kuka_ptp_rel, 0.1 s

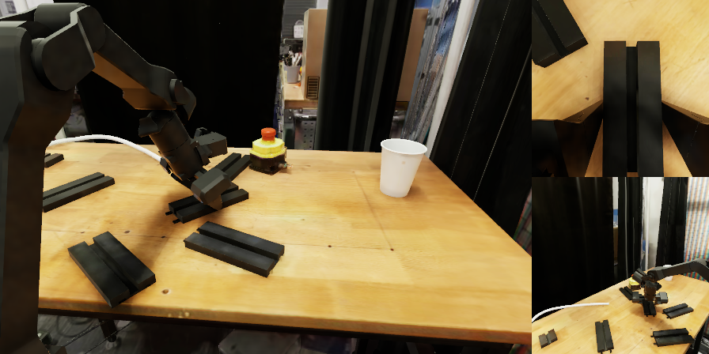R joints 9 116 89 -46 17 45, 450 18 15, 31 -25 -92, -63 -78 0, 59. Camera -53 -216 325, 88 20 -43, 22 -97 1

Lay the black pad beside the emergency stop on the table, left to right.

PTP_REL {A1 -0.01, A2 -0.28, A3 0.36, A4 -0.63, A5 0.02, A6 -0.15}
GRIP(19.0)
